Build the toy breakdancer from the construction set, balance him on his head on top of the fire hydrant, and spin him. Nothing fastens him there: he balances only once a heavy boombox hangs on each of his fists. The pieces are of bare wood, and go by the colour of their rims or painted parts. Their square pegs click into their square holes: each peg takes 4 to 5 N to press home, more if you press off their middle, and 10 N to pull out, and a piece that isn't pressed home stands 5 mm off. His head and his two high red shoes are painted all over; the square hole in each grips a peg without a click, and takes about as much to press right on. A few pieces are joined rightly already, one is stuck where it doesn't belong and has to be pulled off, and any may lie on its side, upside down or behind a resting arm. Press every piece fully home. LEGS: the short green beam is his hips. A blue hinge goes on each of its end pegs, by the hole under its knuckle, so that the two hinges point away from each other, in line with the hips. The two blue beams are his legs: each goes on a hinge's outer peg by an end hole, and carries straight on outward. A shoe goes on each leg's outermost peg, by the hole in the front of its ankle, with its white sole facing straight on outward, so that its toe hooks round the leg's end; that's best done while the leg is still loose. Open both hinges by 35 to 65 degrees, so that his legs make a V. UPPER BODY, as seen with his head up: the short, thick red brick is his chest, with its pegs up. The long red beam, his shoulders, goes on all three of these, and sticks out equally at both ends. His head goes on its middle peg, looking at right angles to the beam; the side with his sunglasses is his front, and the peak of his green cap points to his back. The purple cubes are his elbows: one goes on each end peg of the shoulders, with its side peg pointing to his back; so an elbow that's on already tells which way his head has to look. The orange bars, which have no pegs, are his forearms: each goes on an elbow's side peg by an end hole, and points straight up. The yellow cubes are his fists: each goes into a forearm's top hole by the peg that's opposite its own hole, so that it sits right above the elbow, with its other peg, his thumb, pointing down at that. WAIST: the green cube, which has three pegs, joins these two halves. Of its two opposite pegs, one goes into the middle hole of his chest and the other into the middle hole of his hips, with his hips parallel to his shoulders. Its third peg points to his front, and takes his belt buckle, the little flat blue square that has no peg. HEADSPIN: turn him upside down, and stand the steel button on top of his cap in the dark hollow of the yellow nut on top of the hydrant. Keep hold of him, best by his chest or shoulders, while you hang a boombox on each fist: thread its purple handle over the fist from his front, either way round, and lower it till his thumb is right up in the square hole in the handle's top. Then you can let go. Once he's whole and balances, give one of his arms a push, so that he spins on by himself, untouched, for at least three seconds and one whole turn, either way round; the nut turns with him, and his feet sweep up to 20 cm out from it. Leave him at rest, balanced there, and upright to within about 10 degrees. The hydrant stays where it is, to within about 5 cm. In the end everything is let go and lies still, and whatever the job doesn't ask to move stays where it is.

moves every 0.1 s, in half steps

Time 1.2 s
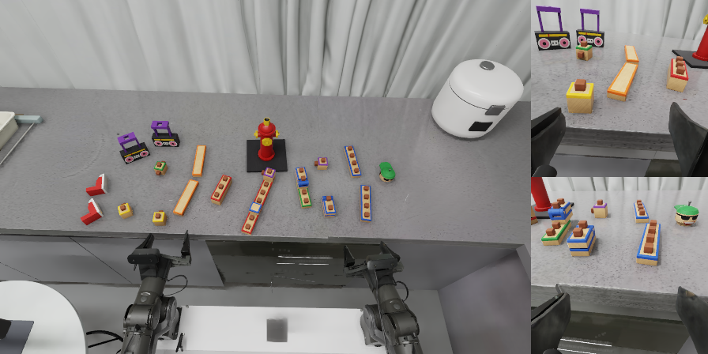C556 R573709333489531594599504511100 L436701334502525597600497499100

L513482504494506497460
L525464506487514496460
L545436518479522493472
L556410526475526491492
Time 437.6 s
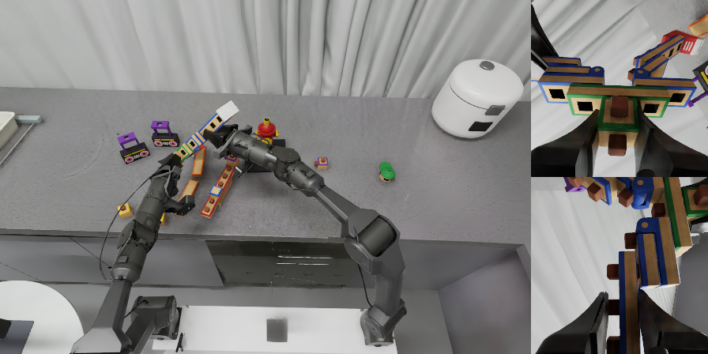C556 R464650387411501546456467417026 L445664369516505599438578506031

R462464423505476523490 L523518500493506501490
R463462422507478524490 L523516500493504498490
R462458420507478521490 L523514500496504499490
R462448420508476520490 L521510502499506499490
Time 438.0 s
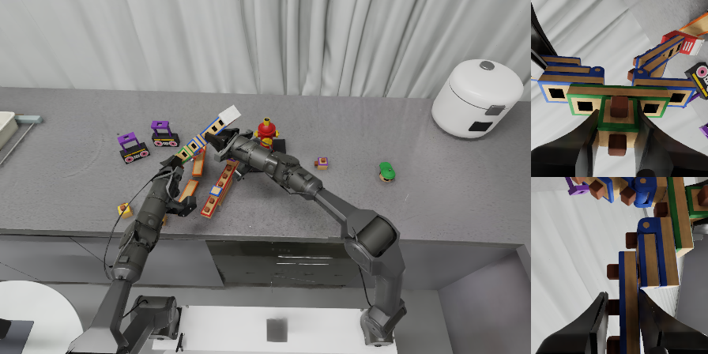C556 R464653387412499548455465418026 L445666369514508599437577502031

R459442420507472516490 L520504503501510501490
R456442420504470510490 L520504503503512503490
R456442420504470510490 L520504503503512503490
R456446420505470511490 L520506503501510504490
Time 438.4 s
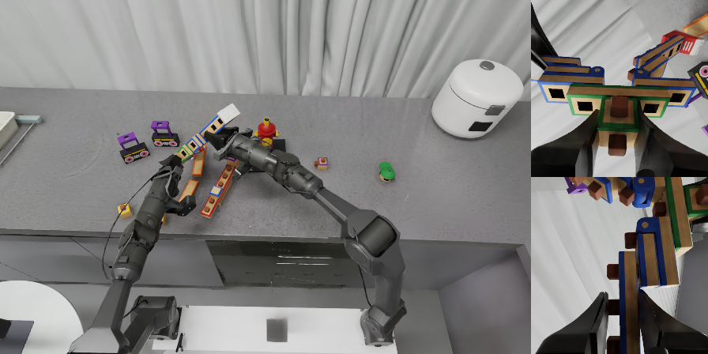C556 R464651387412500548455465418026 L445665369514507599438578504031

R456448417505470514490 L520510503500510506490
R454446411507468516490 L521514505498510507490
R451442409507468516490 L521516505498510507490
R449440404508466517490 L521516505498510507490
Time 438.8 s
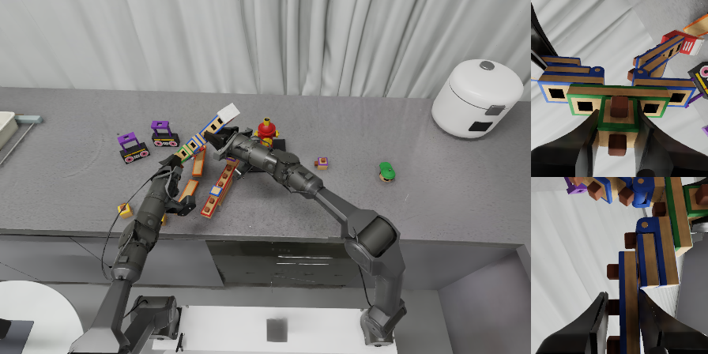C556 R464651387412500548455465418026 L445665369515507599438578504031

R448440403507466519490 L523514503498510507490
R448440403508466517490 L521514502498510507490
R448440403508466517490 L521512502498510507490
R449440404507466519490 L521512502498510507490
R449438404508466517490 L523512503498510507490
R449438404508466517490 L523512503498510507490
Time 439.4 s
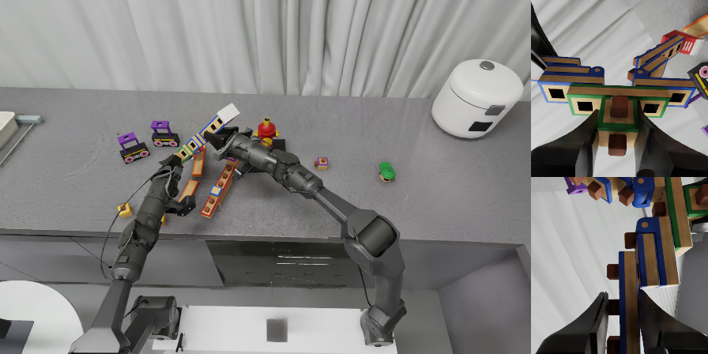C556 R464651387412500548455465418026 L445665369515507599438578504031

R449438404507466519490 L521512502500510508490
R449440404507466519490 L521512502501510507490
R449440404508466517490 L523512503498510507490
R459452420505472514490 L523506500503510506490
R470464437505476511490 L520498498504510504490
R463458430503472509490 L520502500504512510490
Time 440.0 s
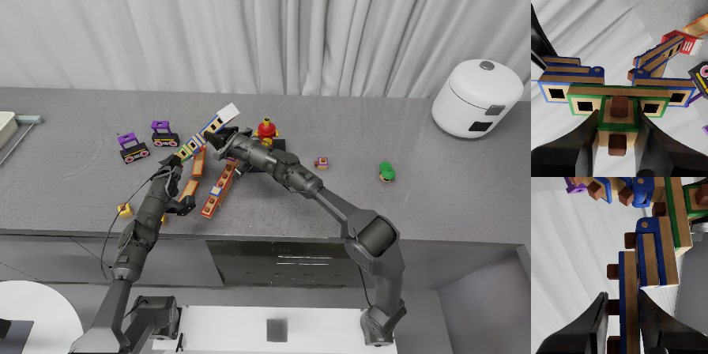C556 R464651387412500547455465418026 L445665369515507599438578504031

R455450421503468506490 L521508505504512513490
R455452424503468506490 L521510505504512513490
R456458426501470507490 L520510503501512513490
R459462423503474514490 L521514502498510510490
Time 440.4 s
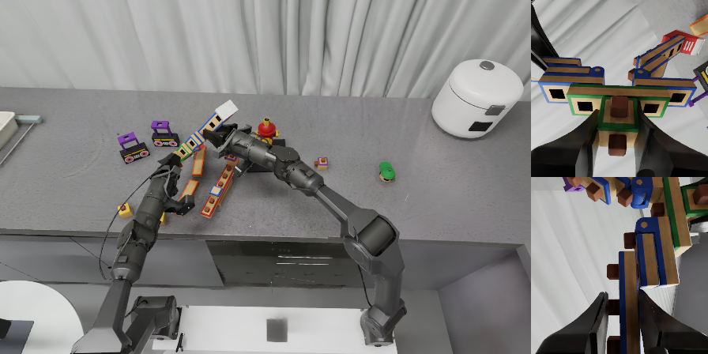C556 R463649387411502546456467417026 L445663369516504599439579506031

R462466423504476518490 L523516500496506504490
R465466423507478524490 L524516499494504503490
R466462422507478527490 L524516499493504498490
R463456422508478523490 L523514500494506497490
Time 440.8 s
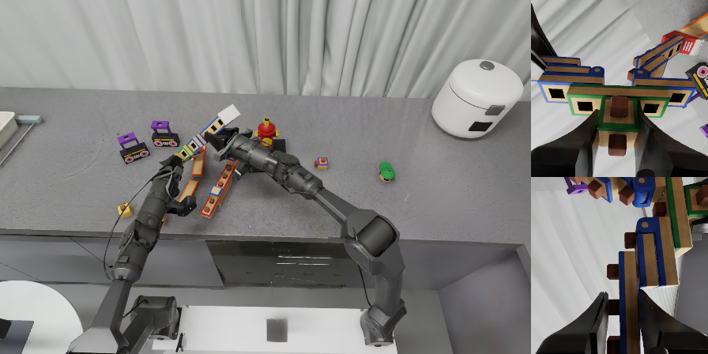C556 R464653387412499548455465418026 L445666369514509599437578502031

R462448420508476520490 L521508502497508497490
R459440420508472514490 L521502502503510500490
R458440421506470509490 L520502503504512504490
R458440421504470510490 L520500503504512504490
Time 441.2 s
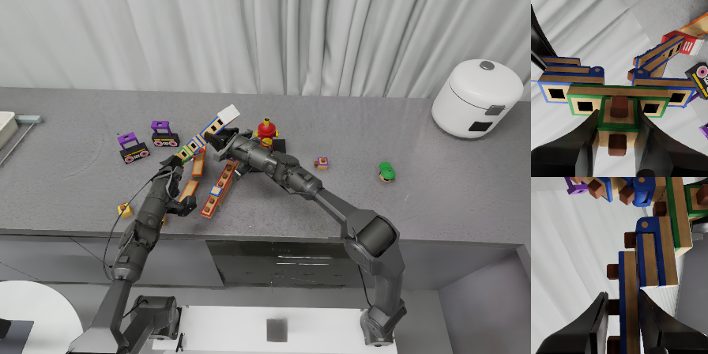C556 R464652387412500548455465418026 L445665369514508599437578503031

R459444420505470511490 L520504503503512503490
R451440409507466516490 L521514505500510506490
R445434397507464519490 L523520506498510507490
R441428390508462520490 L523524506497510508490
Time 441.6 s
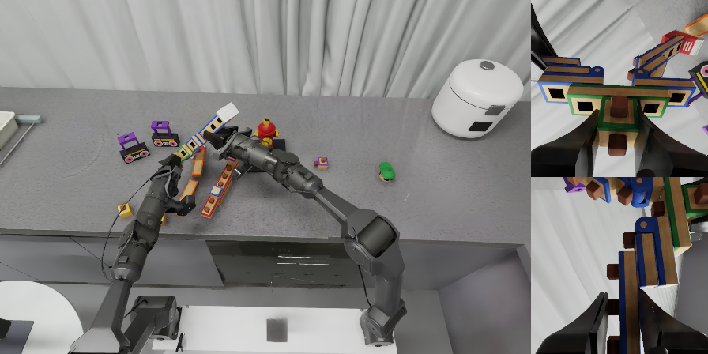C556 R463651387412500547456465417026 L445664369514506599438578504031

R437428383507460521490 L523526506494510508490
R438430384507460521490 L524524505496510507490
R440430386507460521490 L524524505496510507490
R440428386508460520490 L525522503497510508490
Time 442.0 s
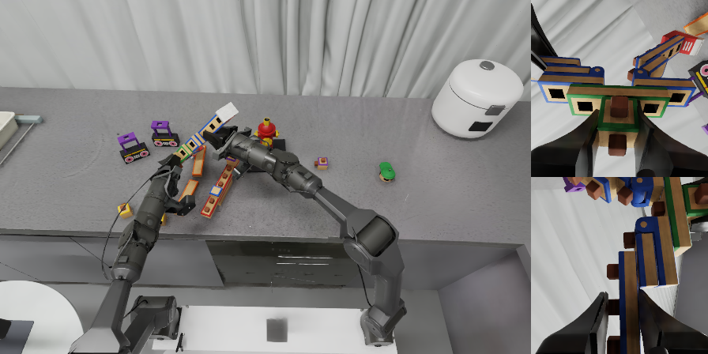C556 R463651387412500547456465417026 L444664369514506599438578504031

R441430384508460520490 L525522503496510507490
R441430384507460521490 L525524503496512507490
R443430383505460520490 L525524503496512507490
R443430383505460520490 L525522503496512507490
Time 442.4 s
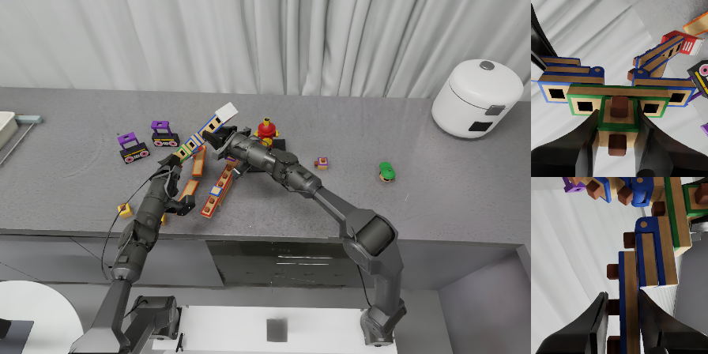C556 R463651387412500547456465417026 L444665369514507599438579503031

R444428384507462521490 L528522503497512508490
R444428384507462521490 L528522503497512508490
R444428384508460520490 L527520505497512508490
R444428384507460521490 L528520503497512508490
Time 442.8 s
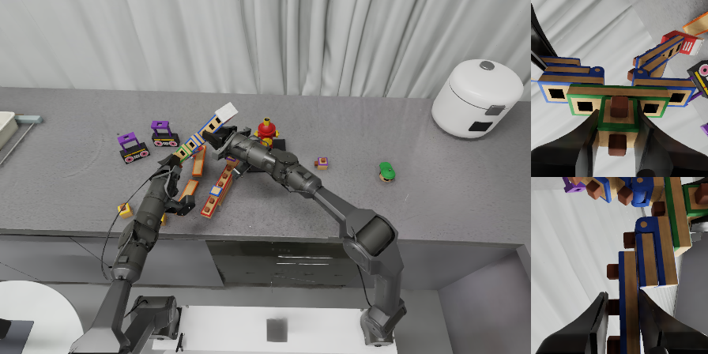C556 R463651387412500547456465417026 L444665369514507599438579503031

R444428384507462521490 L528522503497512508490
R444428384507460521490 L528522503497512508490
R500500500500500500490 L500500500500500500490
hold
R493492487 L501504501
R493492487 L501508504
R493492487 L501508504
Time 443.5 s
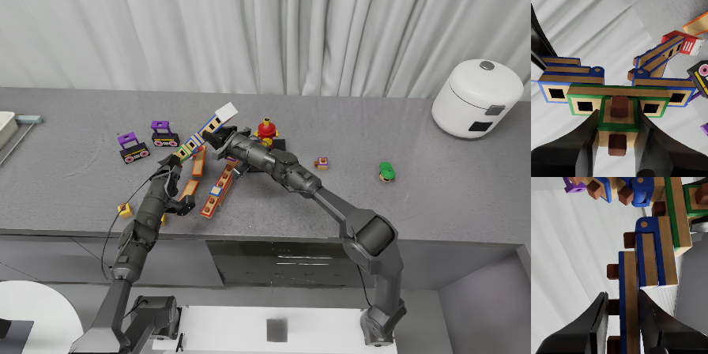C556 R463651387412500547456465417026 L444665369514507599438579503031

R478474466503484509490 L515514505499506504490
R464458443505474514490 L527518508497512508490
R459454437507472516490 L530520508497514508490
R471468456507478510490 L528510503500512506490
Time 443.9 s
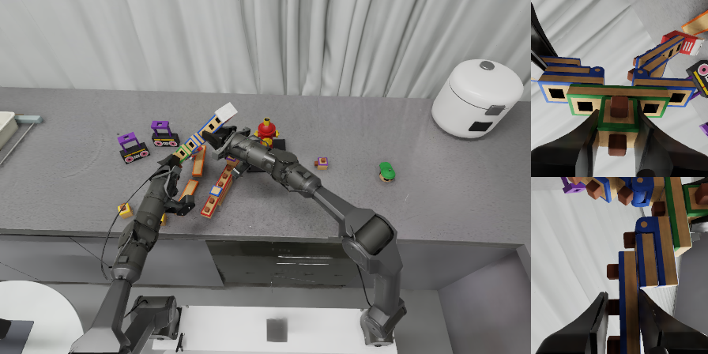C556 R462651387411500546457465417026 L444665369513507599438578503031

R482478470504484507490 L530498499504512504490
R490482479504488504490 L531494498506514506490
R489482477503490506490 L530496499504514504490
R492488486504492504490 L530496499504512504490
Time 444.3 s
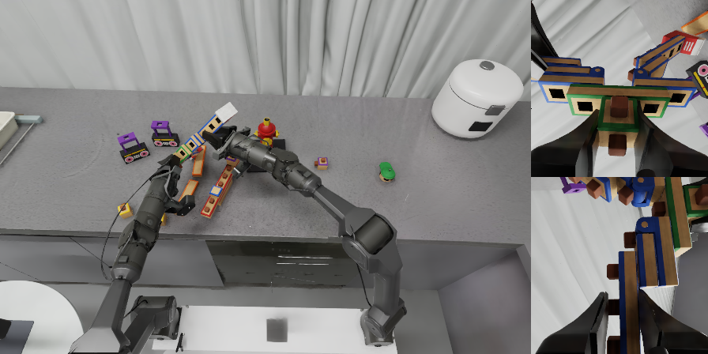C556 R462651387411500545458466416026 L444665369513507599438579503031

R494492491503494503490 L527494499506512506490
R499494496503496503490 L527492499507512504490
R500498500501498501490 L527490499506512503490
R503502503 L527488499507512504490
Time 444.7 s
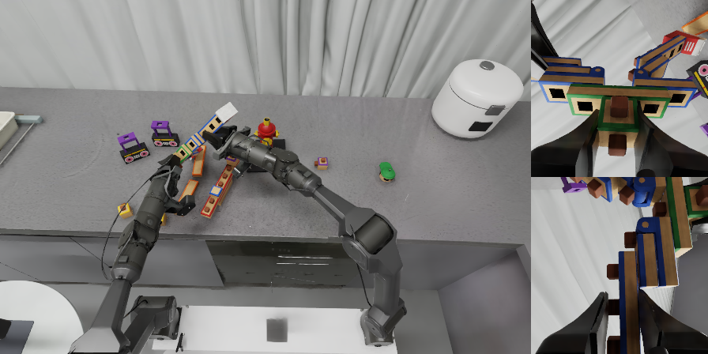C556 R463651388411499545458466416026 L444665369514507599438578503031

R504504507500500500490 L526488498507512504490
R507506510 L526486498508512503490
R505508511500502500490 L526484498508512503490
R504508510 L526484498508512503490
R504508510 L526486498508512503490
R504508510 L526486498508512503490
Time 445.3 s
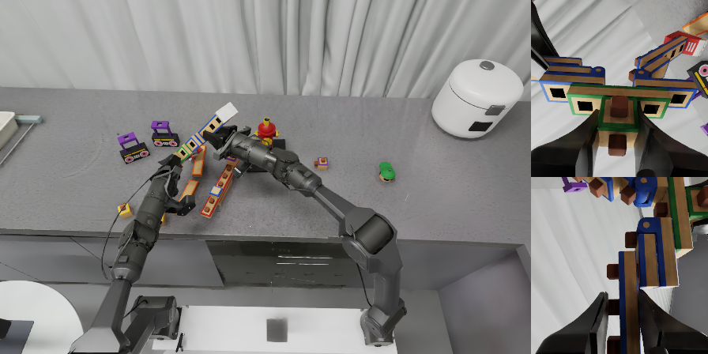C556 R463651388411499545458467416026 L444665369514507599438578503031

R504508510 L526484498508512503490
R504508510 L526486498508512503490
R504508510 L526486498508512503490
R504508510 L526486498508512503490
R504508510 L526486498508512503490
R504508510 L526486498508512503490
R504508510 L524486496508510503490
R503508509 L524486496507510502490
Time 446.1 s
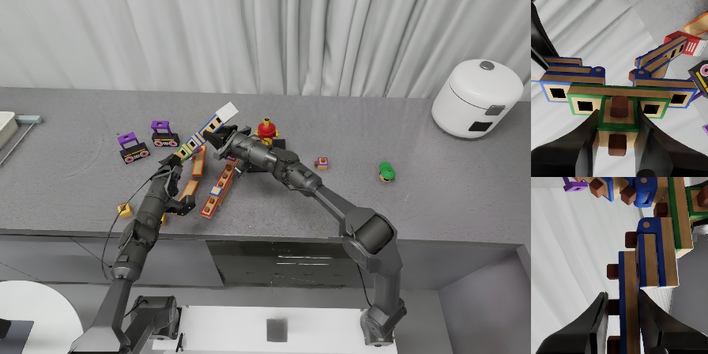C556 R463651388411499545458467416026 L444665369514506599437578504031

R503508509 L521486496506510500490
R503508509 L521488496506510500490
R503508509 L521488496506510500490
R503508509 L521488496506508500490
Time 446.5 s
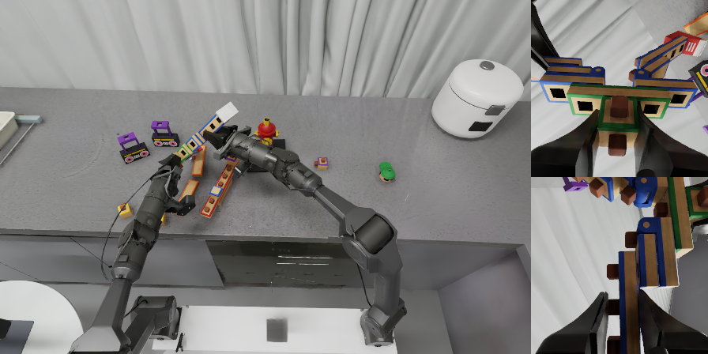C556 R463651388411499545458467416026 L444665369514506599437578504031

R503508509 L521486496506508500490
R495494489500496503490 L506500503500502500490
R486482471501490504490 L493510507494496500490
R486482471501490504490 L491512508494496500490
R482472461501486507490 L494516508494496500490
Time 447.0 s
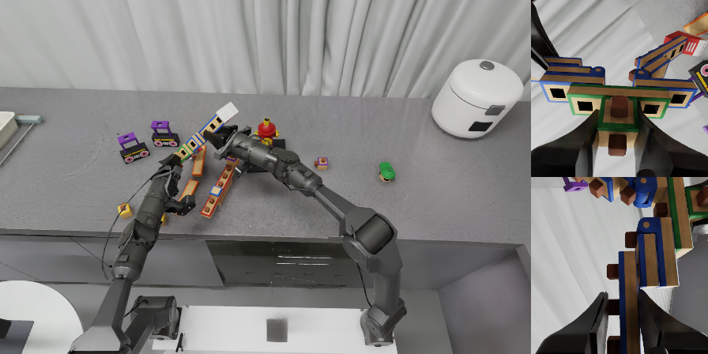C556 R463651388411499545458467416026 L445665369514506599437578504031

R475466451503484509490 L494520508493496501490
R471460444504482510490 L494522508490496501490
R467458440507480510490 L494524508490498501490
R467458437507480510490 L493524507490498501490
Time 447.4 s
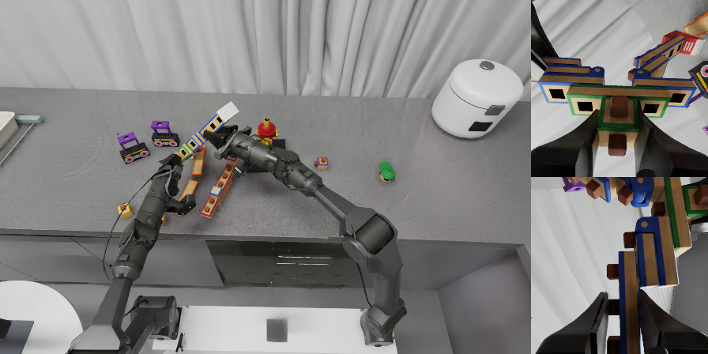C556 R463651388411499545458466416026 L445665369514507599438578504031

R466456436507478510490 L493522507491498503490
R464454434507478510490 L493522507491496503490
R466456436505478511490 L494522506491496503490
R466456436505478511490 L494522506491496503490
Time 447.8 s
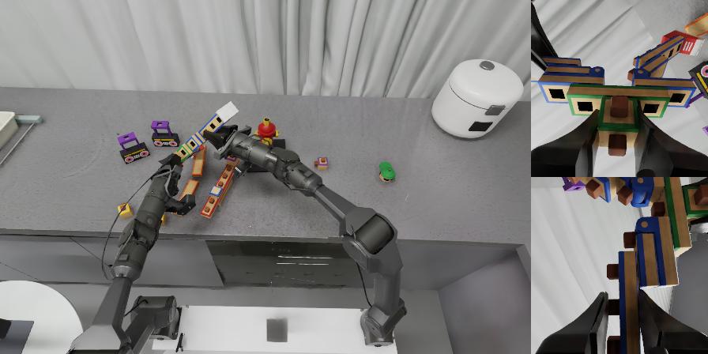C556 R463651388411499545458467416026 L445665369515506599438578504031

R463454430505476511490 L494524506491496503490
R460450427507476513490 L494526508490496504490
R459448423505474514490 L494528508490498504490
R455446419505472514490 L496530507490498504490
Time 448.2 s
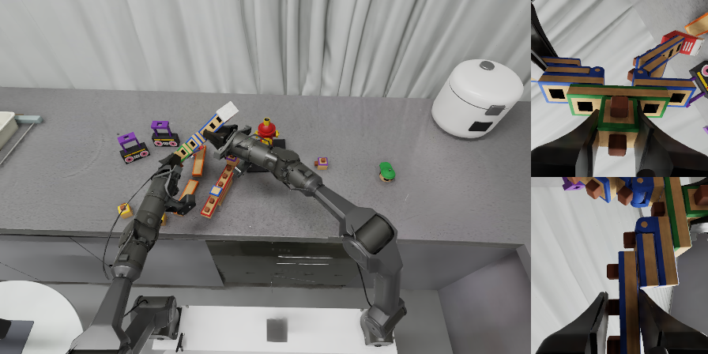C556 R463651388411499545458467416026 L444665369514506599438578504031

R456446417505472514490 L494530506490498504490
R456446417505472514490 L496528507490498504490
R456446417505472514490 L496528507490498504490
R456446417505472514490 L496528507490498504490
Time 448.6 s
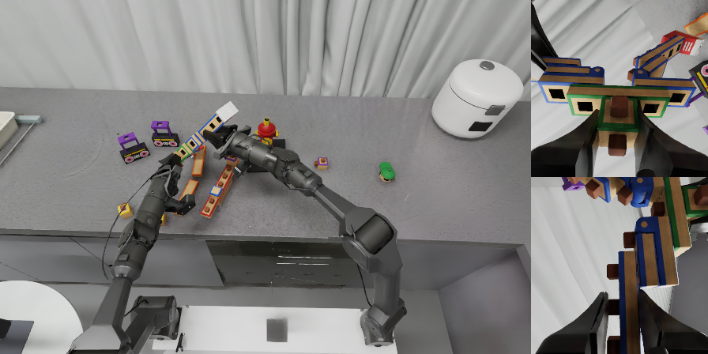C556 R463651388411499545458467416026 L444665369514506599438578504031

R456446417505472514490 L496528507490498504490
R458446419505472514490 L496528507490498504490
R458446419505472514490 L496528507490498504490
R456446417505472514490 L496528507490498504490
